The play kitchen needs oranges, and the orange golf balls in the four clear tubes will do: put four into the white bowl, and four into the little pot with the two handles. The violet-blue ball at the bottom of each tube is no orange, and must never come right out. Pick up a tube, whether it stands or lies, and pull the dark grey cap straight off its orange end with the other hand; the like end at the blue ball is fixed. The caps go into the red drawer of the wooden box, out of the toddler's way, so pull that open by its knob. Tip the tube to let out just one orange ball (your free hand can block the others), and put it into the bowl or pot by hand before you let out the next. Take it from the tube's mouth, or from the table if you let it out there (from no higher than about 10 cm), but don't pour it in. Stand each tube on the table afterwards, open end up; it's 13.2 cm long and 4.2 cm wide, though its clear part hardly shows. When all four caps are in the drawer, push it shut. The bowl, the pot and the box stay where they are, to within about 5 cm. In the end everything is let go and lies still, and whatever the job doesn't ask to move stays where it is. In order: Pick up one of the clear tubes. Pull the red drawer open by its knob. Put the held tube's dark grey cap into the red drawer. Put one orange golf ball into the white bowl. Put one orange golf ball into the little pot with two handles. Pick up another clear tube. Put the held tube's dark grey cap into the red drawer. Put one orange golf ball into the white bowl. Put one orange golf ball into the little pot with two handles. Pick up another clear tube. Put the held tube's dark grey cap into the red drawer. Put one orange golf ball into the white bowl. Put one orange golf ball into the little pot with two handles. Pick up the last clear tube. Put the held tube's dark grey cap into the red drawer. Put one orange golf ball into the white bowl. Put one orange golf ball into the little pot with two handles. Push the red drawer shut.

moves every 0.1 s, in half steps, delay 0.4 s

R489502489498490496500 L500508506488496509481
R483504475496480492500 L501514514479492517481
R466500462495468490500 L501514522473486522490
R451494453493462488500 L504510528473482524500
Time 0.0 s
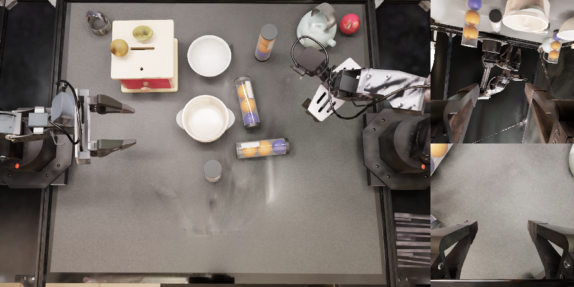C580 R563713316483596522435505424063 L461686291597522508489515598063

R445492447493460486500 L506510528473480524500
R445492445493458486500 L506512528471480524500
R445490443493458488500 L506514526471478524500
R445492443493458486500 L508510526473476522500
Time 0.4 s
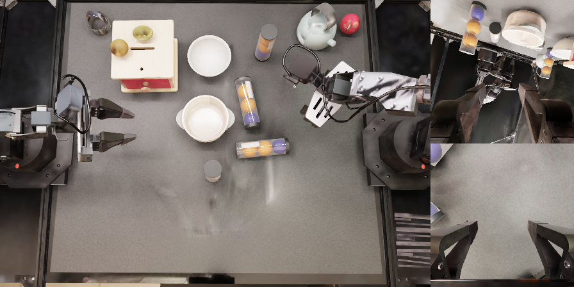C580 R560714310488598516447507415063 L460690293593536509479529593045

R442494441491460486500 L506514528477474523500
R442494439491460486500 L506514528481472525500
R442502437491460486500 L504512530488472527500
R442510437491460486500 L506512528492474527500
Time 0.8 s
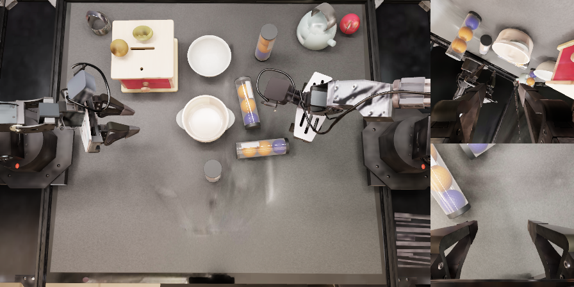C580 R552715301495599509471507405063 L460694296585552512462542582045

R451518449491466488500 L506512530494474526500
R461522458493474490500 L506514530494472526500
R475510475496486496500 L506514530496470526500
R485498485498492500500 L506514528496468526500
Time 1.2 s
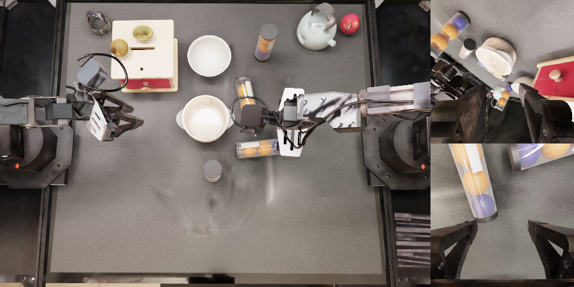C580 R543717292504600503495503400063 L459699301571567520440545566045

R487490491500496504500 L506514530499468524500
R488486493500496506500 L506514530501466524500
R488488493498496504500 L508514532505466524500
R490488495 L508516532507466524500
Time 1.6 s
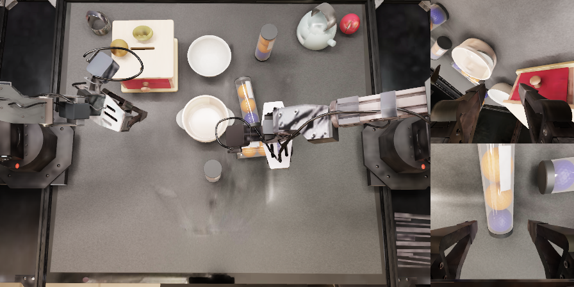C580 R540721288510599500505500400063 L459703305553580528421536549045

R492488494 L506516532511468521500
R494492496 L504516534513468521500
R496492498 L505506524511480513500
R498496498 L505504522511482511500
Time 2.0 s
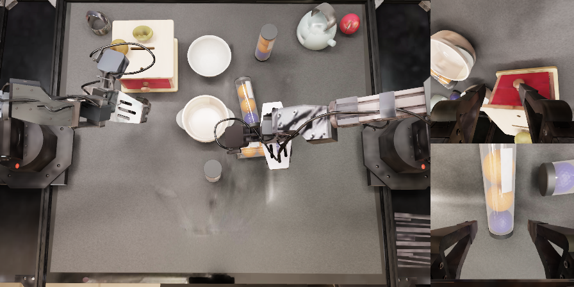C580 R539721287510600500506500400063 L459709310532587538407522529045

R498496500 L509504519513482509500
R500496500 L505506520513484509500
L507500516510488507500
L507496514510490505500
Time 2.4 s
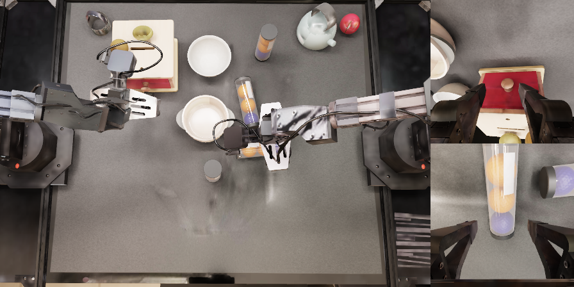C580 R538720287509600500507499400063 L458712314515588546401510514045

L507496512510492503500
L507496512510492501500
L507496512510494501500
L507494512508492502500
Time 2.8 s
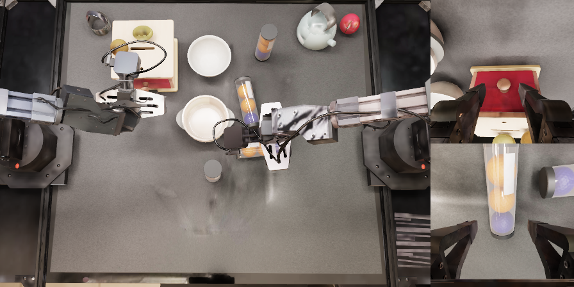C580 R538720287509600500507499400063 L458715316505586551400503505045

L507496512508494504500
L509492510506496502500
L506490506
L508486504
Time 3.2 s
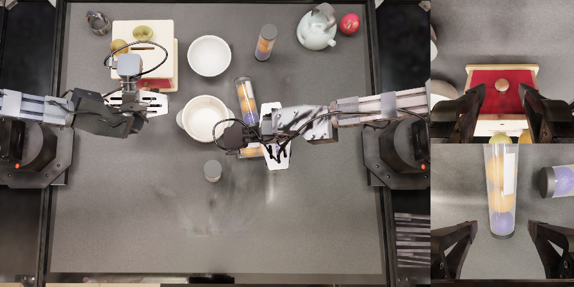C580 R538720287509600500507499400063 L458717318500583555400500500045

L508486504
L506486504
L506488504
L506490504
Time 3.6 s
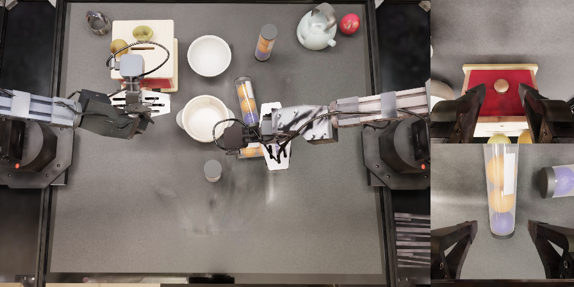C580 R538720287509600500507499400063 L458717318497583556400498498045

L504492502
L502494502
L502494502
hold
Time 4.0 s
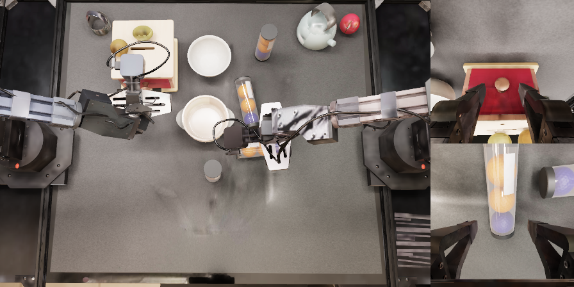C580 R538720287509600500507499400063 L459717319497582557400498498045

hold
hold
hold
R500512500 L500508504
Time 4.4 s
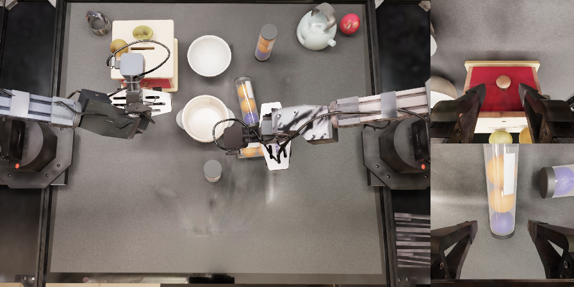C580 R538720287509600500507499400063 L459716319498582557400499498045

R500520502 L499518510
R500534502 L497530520
R506546502 L490544529
R508552502 L484546531
R506552502 L485540525
R506548504 L485528515
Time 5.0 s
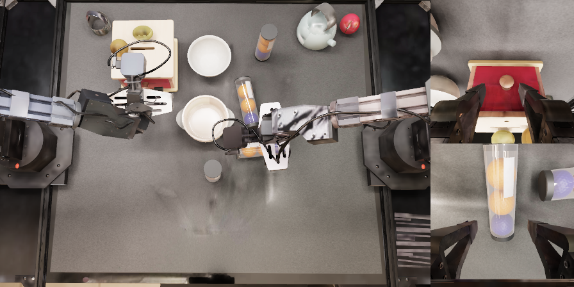C580 R537721287507600500507499400063 L461717320500582557400501499045

R508546504 L486518509
R510534503 L486514505
R508520504 L486514505
R510514503 L486512505
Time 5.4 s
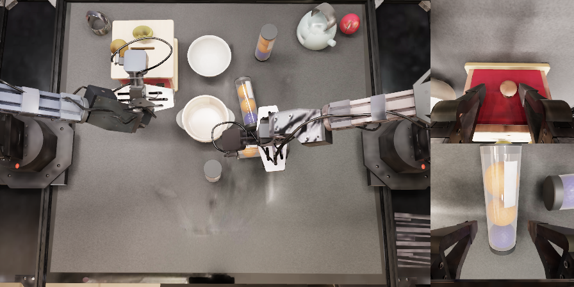C580 R537727287507600500507499400063 L461721323500582557400501499045

R510514503 L486510505
R508514504 L490508503
R510514503 L492506500
R508510504502500498460 L494506500500500500460
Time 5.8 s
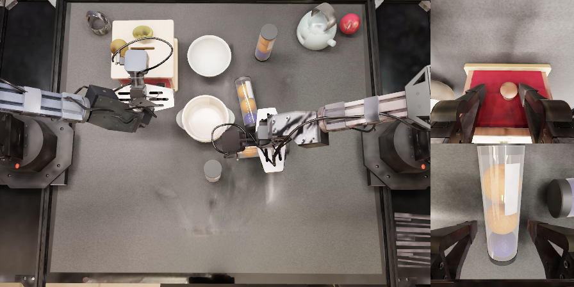C580 R537730287507600500507499400063 L460722324500582557400501499045

R504504502502500500460 L496502500500500500460
R504504502500502498460 L500500502500500500470
R502502502500502500461 L502498500500500500478
R500500500500500500461 L502498500500500500478
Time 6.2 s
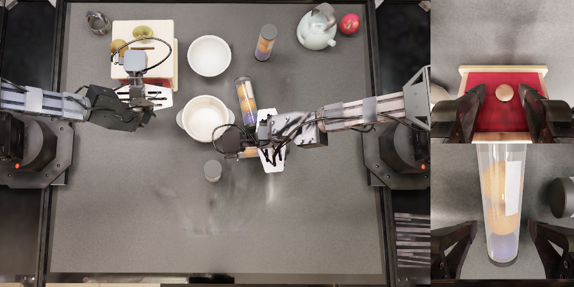C580 R538731287508600500507499400050 L459724324499582557400499498031

R502500500500500500461 L500500500500500500478
R500484500500500504490 L501498484
R500466500500500506490 L502498468
R494450494499500522490 L503498442
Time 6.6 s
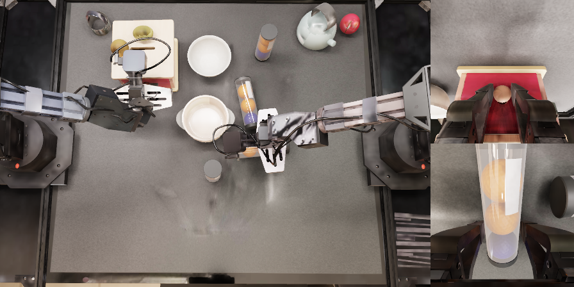C580 R538731287508600500507500400041 L459724324498582557400499498023

R485436489500500538490 L503498422
R483452491500500532490 L503500442
R481454481498496534490 L502498438
R479452475498496540490 L506498432
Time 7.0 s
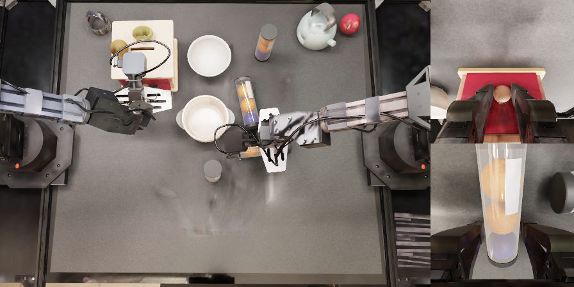C580 R539729287505600500507500400041 L459724320498582557400499498023

R481458479498496534490 L505500442
R478460473498494536490 L505498450
R476458469496494540490 L503498452
R470456460495492548490 L505498452
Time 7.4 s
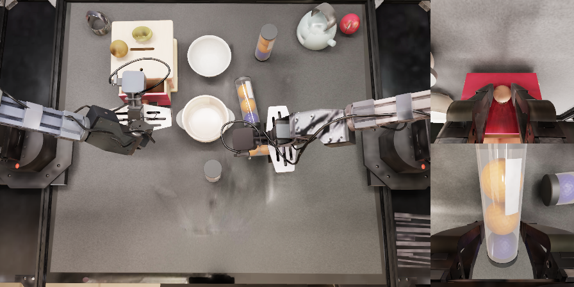C580 R537722285485599500507501400041 L458724309498582557400499498023

R465458456493492551490 L504498458
R463464452493490551490 L504498472
R463466450491492549490 L503498484
R463472448489492549490 L503498490
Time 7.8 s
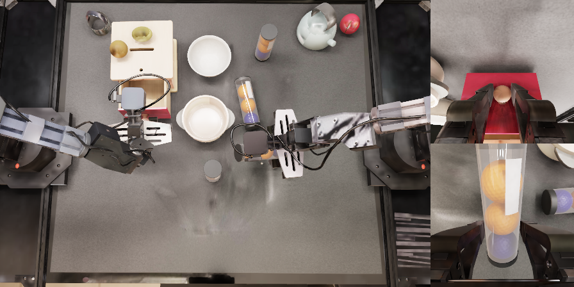C580 R534717281463593498510502401041 L459724301498582558400499498023

R463474448489490549490 L504498494
R463480448487490549490 L502498494500500500518
R465488446487490547490 L504498492500502498518
R467496446487488547490 L505486486500502498515
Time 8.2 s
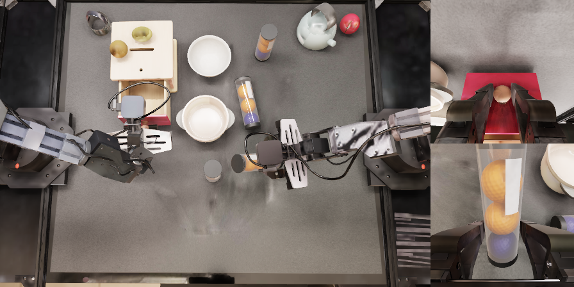C580 R529713273439579492515501401041 L459724299498582558400499498023

R469500446485490547490 L503476480
R471502452484490543490 L505464476
R473504457484492539490 L504460474
R484500473489494525490 L511458475496500496521
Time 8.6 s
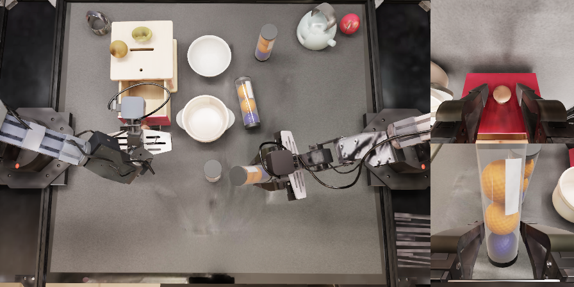C580 R523712265420558483520498402041 L459723298498582558400499498040

R493496482495496512490 L515456477492500496521
R497494490 L528448472488500493512
R500496492 L538440466483500491500
R500498492 L542440461481502489500
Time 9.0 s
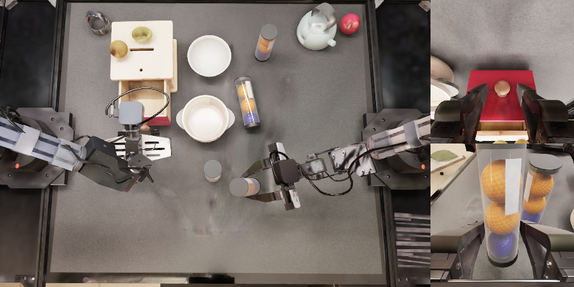C580 R519713259411538476524496403041 L459718294498582557400499497049

R500496492 L548442459481500489500
R500496494 L554444457481500489500
R500496496 L558446459481500489500
L540464472488502493500
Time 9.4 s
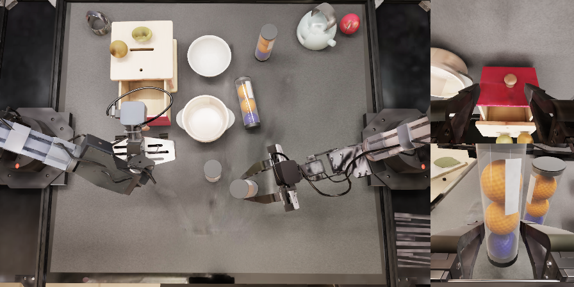C580 R519713259410537476524496403041 L464709288501587550400503497061

L543470473488502493500
L552466467486502493500
L562460460483500489500
L543472473490500493500
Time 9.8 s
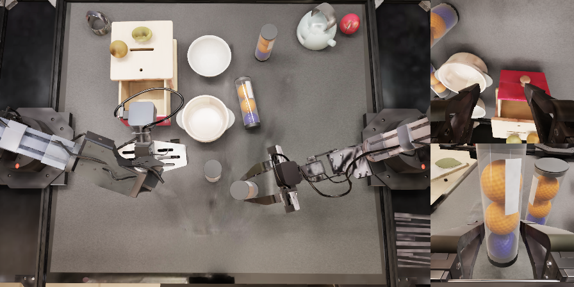C580 R519713258410536475525496403041 L473701281506591541400508496061

L547472475488502493500
L556468469485502491500
L568464462481502489500
L547474479488500493500
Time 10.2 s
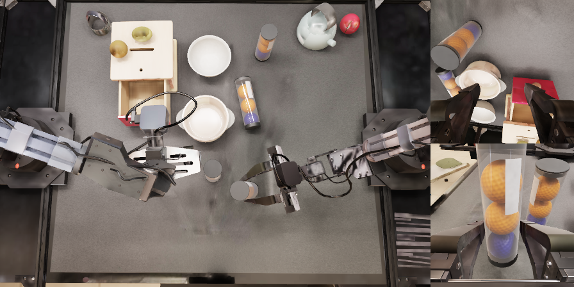C580 R519713258410536475525496403041 L481695275509594533401512495061

L551476479487500491500
L561474474485500489500
L572468466483502487500
L551476477489502491500
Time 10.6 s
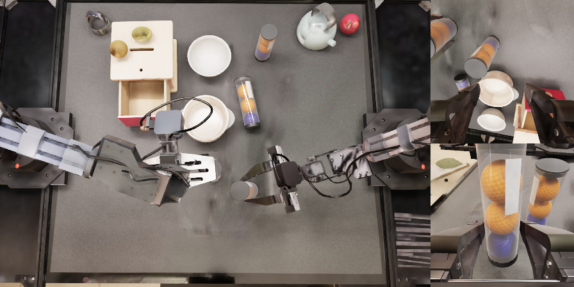C580 R519713258410536475525496403041 L488691269513596526401515495061

L549480481489502491500
L549484481489500491500
L551484481487500491500
L545484485489502491500
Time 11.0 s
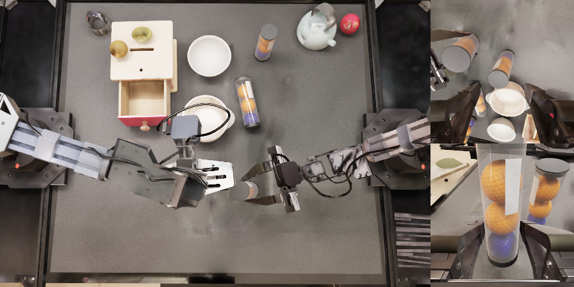C580 R519713258410536475525495403041 L498688263518597517402519494061

L539484490491502490500
L532486494494500492500
L526486498496500492500
L522488499496502494500
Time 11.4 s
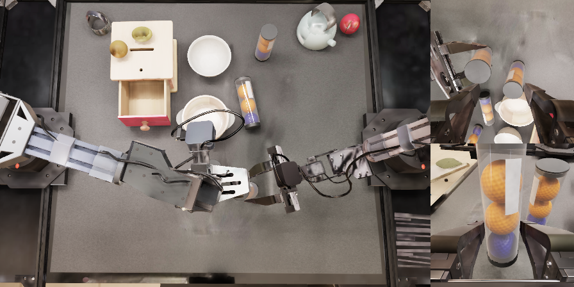C580 R519713258410536475525495403041 L505687259521597511403521493061

L522490499496502494500
L520490501496500494500
L520488503496500492500
L520490501498500492500
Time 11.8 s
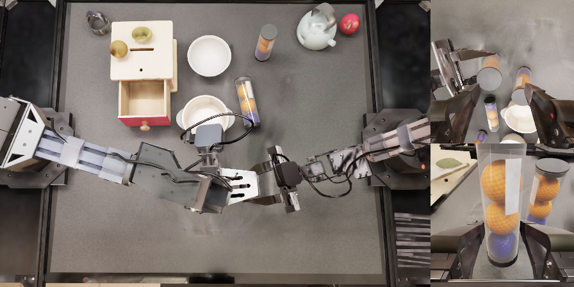C580 R519713258410536475525495403041 L509687257522597508403523493061

L520490503498500494500
L516488505498500494500
L512488505
L510486507
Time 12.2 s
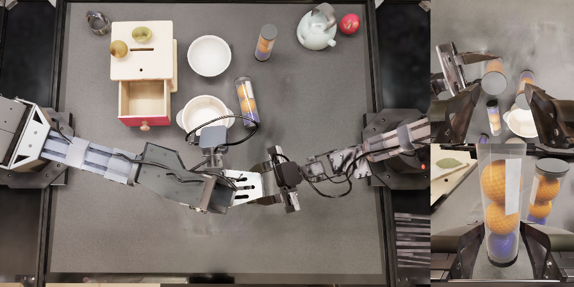C580 R519713258410536475525495403041 L511687256523597506403524492061

L508486506
L508486508
L508486506
L506486506
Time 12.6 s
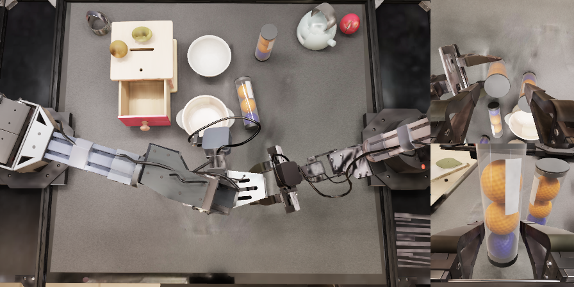C580 R519713258410536475525495403041 L512688255524597506403524492061

L504488506
L502492502
L500494502
L500492498
L498494498
L498496500
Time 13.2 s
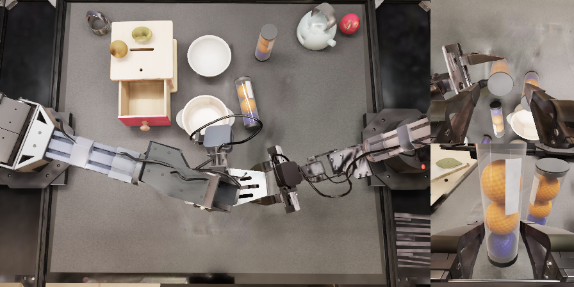C580 R519713258410536475525495403041 L513687256525597506404525492061

L500496500
hold
hold
hold
L502510502
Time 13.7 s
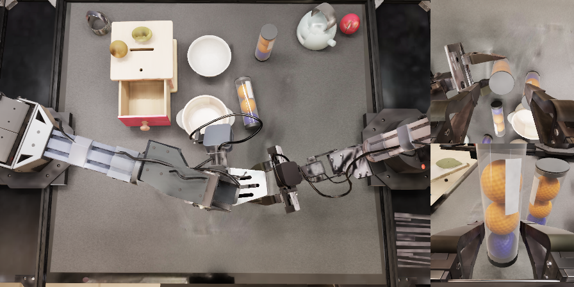C580 R519713258410536475525495403041 L513686256526597505404526492061

L504520502
L504532504
L505540510500498502500
L505544510
L504548508
L500540506
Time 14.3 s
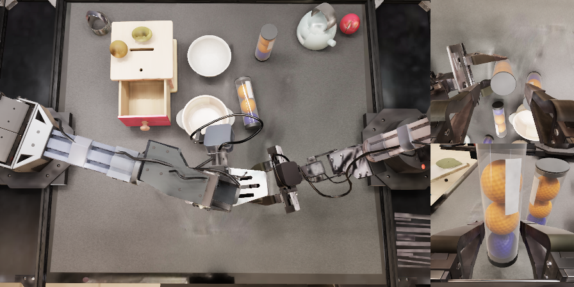C580 R519713258410536475525495403041 L514687256527596505404527492061

L498532504
L496528504
L496528502
L498526502
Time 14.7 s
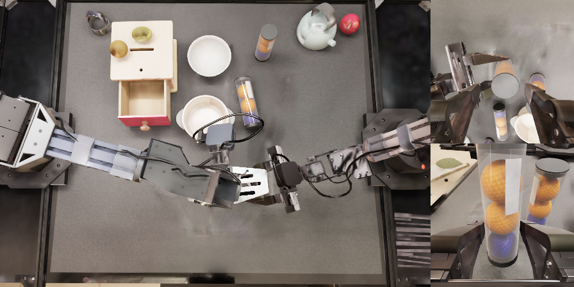C580 R519713258410536475525495403041 L515690257529596505405529492061

L496524502
L496520504502498504460
L498512500502500502460
L500504500500498500460
L500504500500498500460
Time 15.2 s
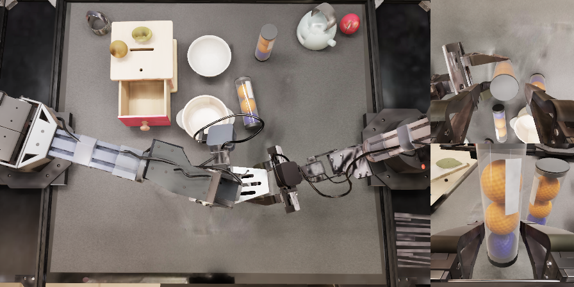C580 R519713258410536475525495403041 L515692257527596505404528492061

L500504500502500500460
L500502500502500500460
L498492500
L498482498
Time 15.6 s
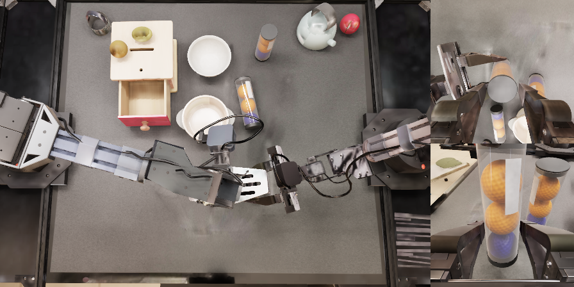C580 R519713258410536475525496403041 L515693257527596505404527492044

L494468498
L494454494
L474444508500504500490
R502508500 L457436523502506502490
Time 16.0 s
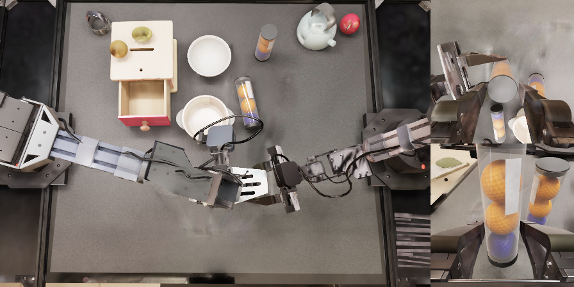C580 R519713258410536475525495403041 L515693257527596506404527492044

R504510500 L442440539502508500490
R504510500 L437460558504506502490
R504510502 L440482564504506504490
R502508502 L457486545504506502490
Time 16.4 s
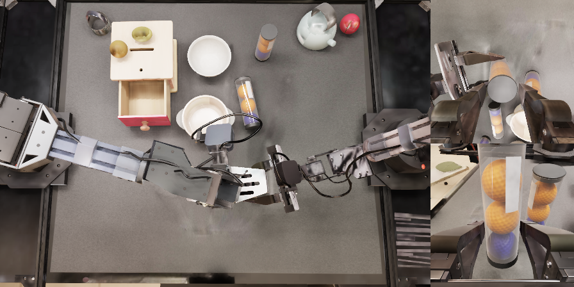C580 R518712258409534475525495403041 L511688258524597507403524493044

R502506502 L457492545502504502490
R502504500 L449500547502506504490
L445500557504506504490
L459498545
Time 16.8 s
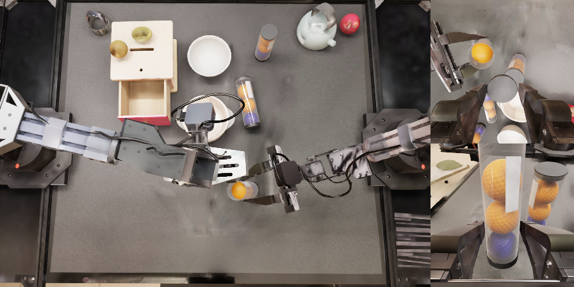C580 R518712258410535475525495403041 L501685268521597509402521497044

R500500502492502498490 L458502543502504504490
R500500500482504499490 L453506549502504506490
R500500502476508499490 L445510557502502506490
R498498504482506499490 L459504545
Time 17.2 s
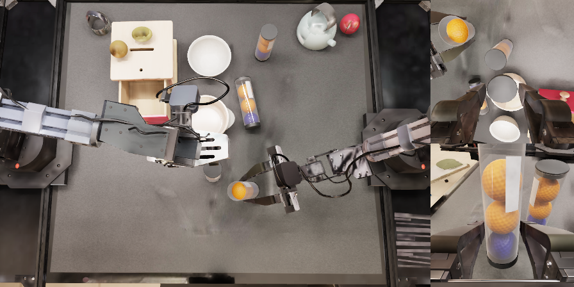C580 R519713258410536475525495403041 L494687276518598510402518500044

R498498506482506499490 L460508542502500504490
R498498508478508497490 L455512549502502506490
R497496510472510498490 L447518557502500508490
R497498510480508499490 L459512547
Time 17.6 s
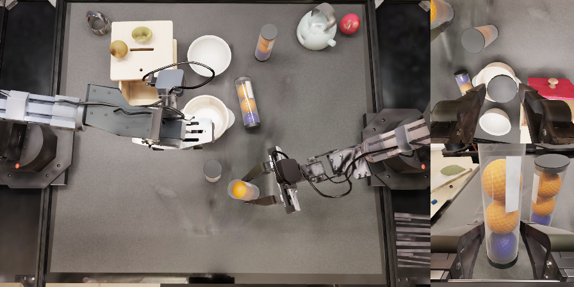C580 R519713257410534473523485404041 L485689286514598512401514501044

R497498510480508499490 L461514544502500506490
R499498510476508499490 L457518547500500506490
R496498508474508498490 L447524555500498508490
R496498508480506499490 L461516544
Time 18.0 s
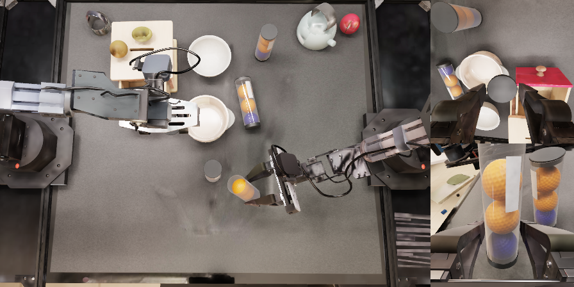C580 R519713257409531472519471406041 L477692294510599513400510501044

R496498508480506499490 L462522542500498506490
R496496508476508499490 L459528545500498506490
R497496512474510498490 L451534553500494508490
R497498512482508499490 L464524540500496506490
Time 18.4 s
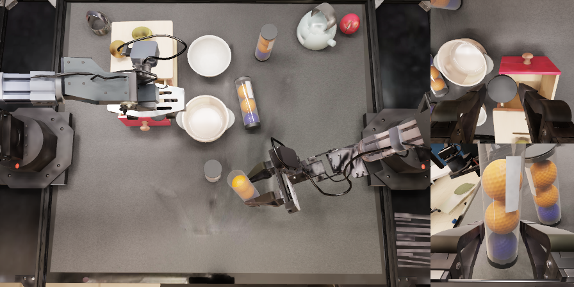C580 R519713257409529470516458411041 L469696303505599514400505500044

R499498510478508499490 L474540530
R499498512468512498490 L479558521498500504490
R499498510472510498490 L485552519
R499498510470510498490 L489562511
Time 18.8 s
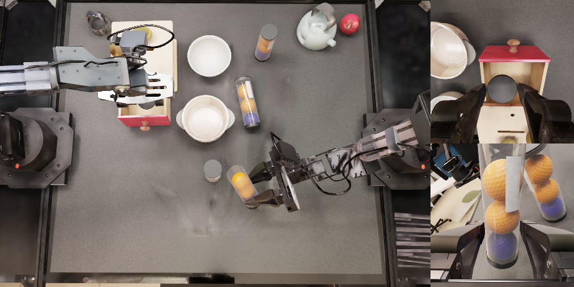C580 R519712257408526470512445417041 L462702311501599514400501497044

R498498508464512498490 L496574502
R496496508474508500490 L500558500
R498496508474508498490 L500544500
R498498506466510496490 L498538500
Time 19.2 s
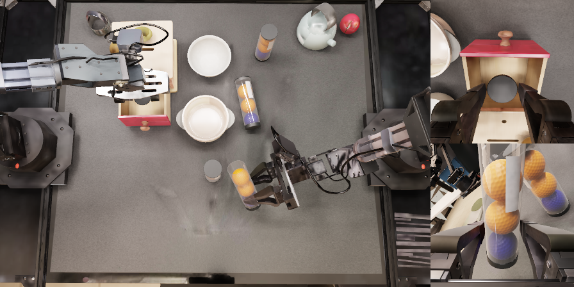C580 R519712257407522470507431428041 L459710314500599514400500496044

R498496506458512498490 L498540500
R500496506458512498490 L498538500
R502496500458512498490 L498526500
R502496500458512496490 L498514502
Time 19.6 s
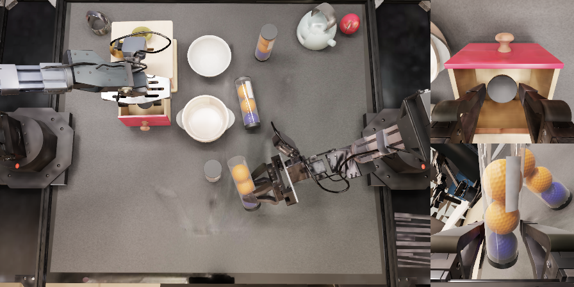C580 R518712258406518471502419441041 L459718314500599514400500498044

R502498500460510496490 L498508500
R500496502462510496490 L498504500
R500498502476506499490 L498504500500498500514
R500496502490504501490 L498504500500498502506
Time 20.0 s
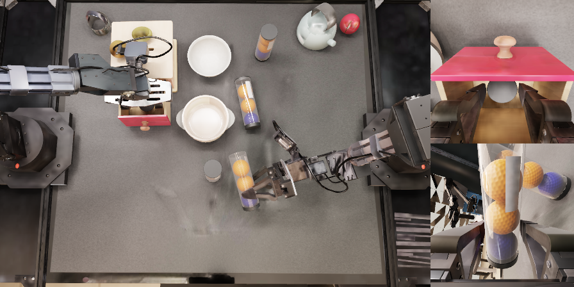C580 R518712258404513475496406466041 L459723314500599514400500498044

R500496502
hold
hold
hold
